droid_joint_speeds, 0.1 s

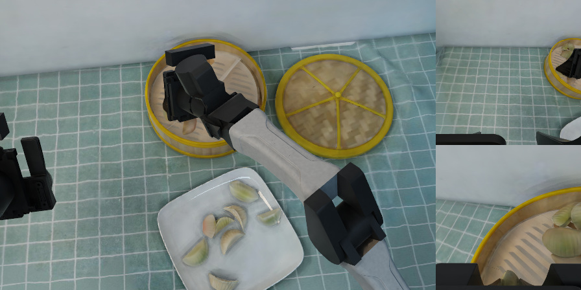R joints 32 152 133 -17 -1 22, 564 75 45, 67 44 -59, 31 -90 -32, 22. L joints -1 75 81 -49 0 -1, 338 294 268, 73 -2 -68, -1 -100 2, 73. Camera 85 40 910, 40 -5 -92, -14 -99 0

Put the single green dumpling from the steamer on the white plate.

[-0.01, -0.40, -0.05, 0.02, -0.03, 0.02, 0.77, 0.00, 0.00, 0.00, 0.00, 0.00, 0.00, 0.01]
